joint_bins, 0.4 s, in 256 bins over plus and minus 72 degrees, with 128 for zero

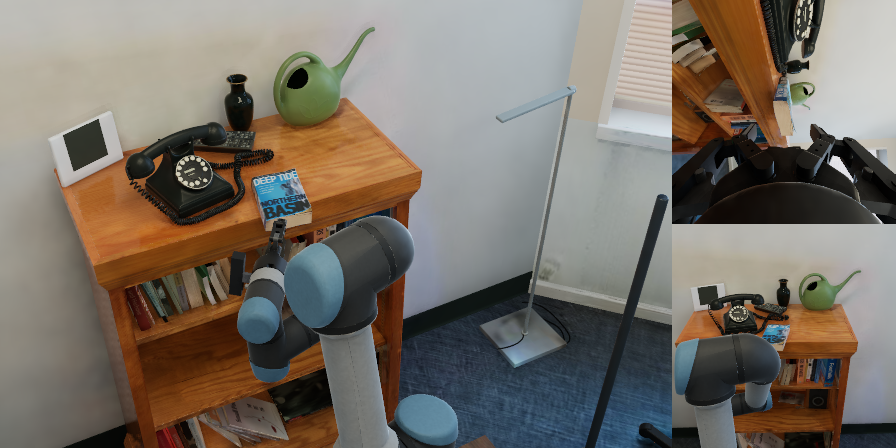R joints -166 -76 135 -231 -136 -78, 483 79 333, 84 -53 -9, 2 -15 99, 85. Camera -824 603 1450, 71 -36 -61, -45 -89 0

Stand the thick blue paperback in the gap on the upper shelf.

128 128 128 127 129 128 255
